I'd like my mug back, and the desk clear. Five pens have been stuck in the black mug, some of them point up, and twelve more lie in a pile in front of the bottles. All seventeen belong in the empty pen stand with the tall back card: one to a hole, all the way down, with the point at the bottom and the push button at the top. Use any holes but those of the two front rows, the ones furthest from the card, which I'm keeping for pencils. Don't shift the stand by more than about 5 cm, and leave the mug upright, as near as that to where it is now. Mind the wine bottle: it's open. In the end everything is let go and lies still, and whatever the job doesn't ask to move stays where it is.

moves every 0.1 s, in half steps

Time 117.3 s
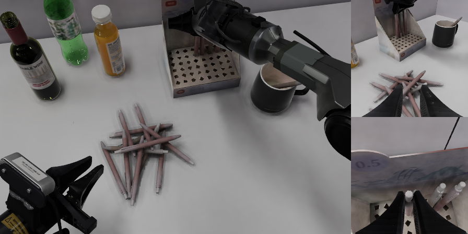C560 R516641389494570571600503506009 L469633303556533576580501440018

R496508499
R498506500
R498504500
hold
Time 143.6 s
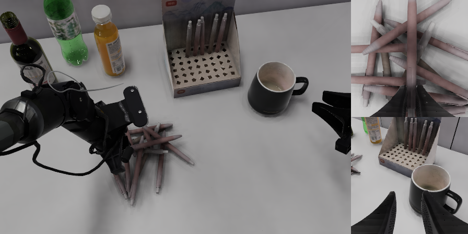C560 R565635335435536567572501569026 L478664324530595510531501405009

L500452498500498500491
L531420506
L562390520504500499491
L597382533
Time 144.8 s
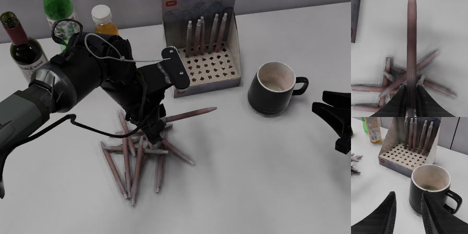C560 R565635335435536567572501569026 L494645329529595510532500405009

L502490500
L502492500
L502494500
L500494500
L500494500
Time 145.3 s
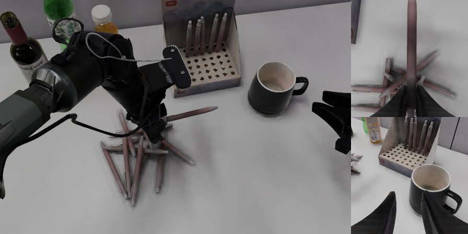C560 R565635335435536567572501569026 L495644329529595510531501405009

L500496500
hold
hold
hold
L504494515511516509491
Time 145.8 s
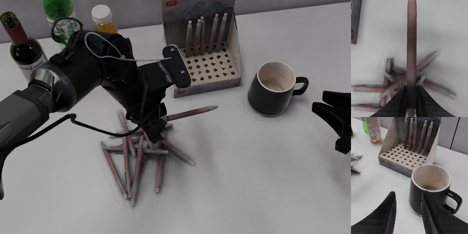C560 R565635335435536567572501569026 L495644329529595511531501405009

L509488527524530517491
L516480546542548532491
L518484561551562543491
L523484574558568552491
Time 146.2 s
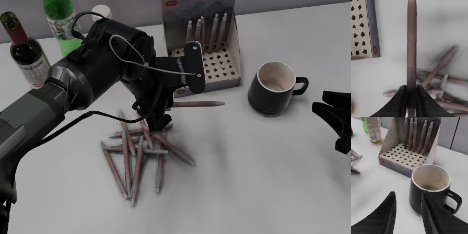C560 R565635335435536567572501569026 L498639336518595526503526403009

L524482580559570556491
L524480580559570560491
L526478582556568564491
L525476584554566568491
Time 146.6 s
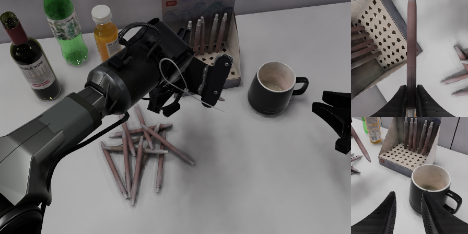C560 R565635335435536567572501569026 L501635348504586551455547424009

L527476584553564570491
L525478586551562575491
L525482588550560577491
L518490591546556583491
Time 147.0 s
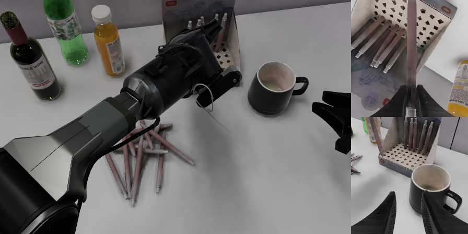C560 R565635335435536567572501569026 L505631362494568573417538459009

L514498593543552586491
L506512592535544583491
L500522591530538577491
L493528584518524551491
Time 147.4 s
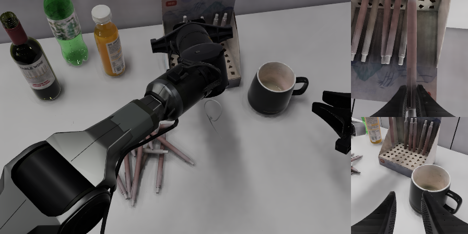C560 R565635335435536567572501569026 L506632375490549587401504487009

L490530575509512527491
L486526559502504512491
L488522543501502506491
L493520523
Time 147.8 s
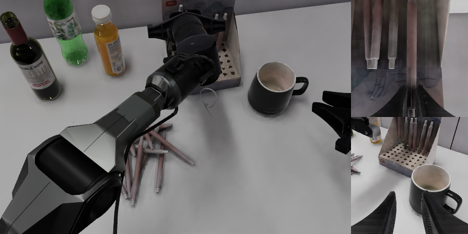C560 R565635335435536567572501569026 L504635385489545589401497488009

L500518512
L501516506
L499516506
L499516504
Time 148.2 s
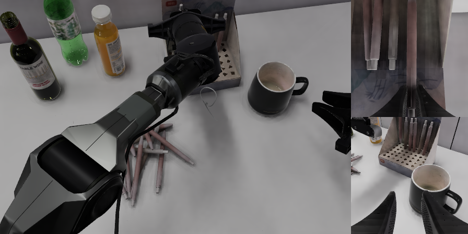C560 R565635335435536567572501569026 L504635385489545589401497489009

L499516504
L497514504
L497510504
L498504502
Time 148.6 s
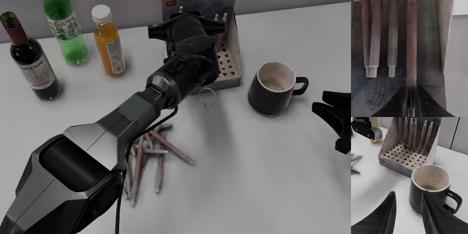C560 R565635335435536567572501569026 L504637386489546588401496490009

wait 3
L502502500
L502504498
L502508498
L502512498
L502514498
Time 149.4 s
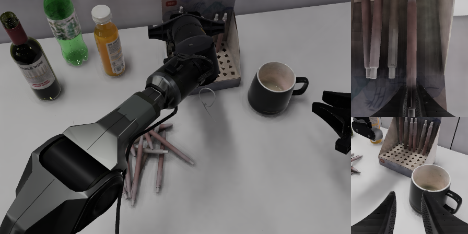C560 R565635335435536567572501569026 L504637386490546588401497490009

L500518498
L500520498
L500522498
L500520498
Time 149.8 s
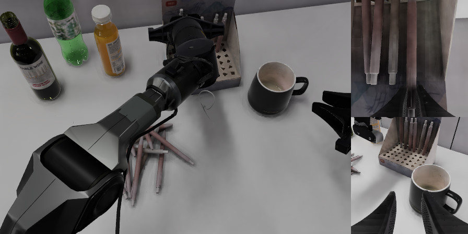C560 R565635335435536567572501569026 L504639386490546588401497490009

L500520498
L500516498
L498514498
L498510498
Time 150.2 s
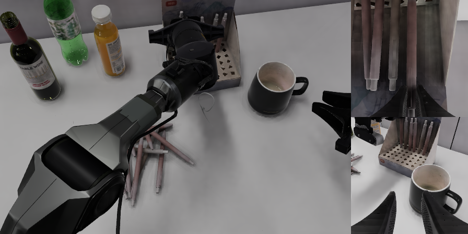C560 R565635335435536567572501569026 L504640386490546588401497490009

L498508498
L498506498
L498506498
L500506498
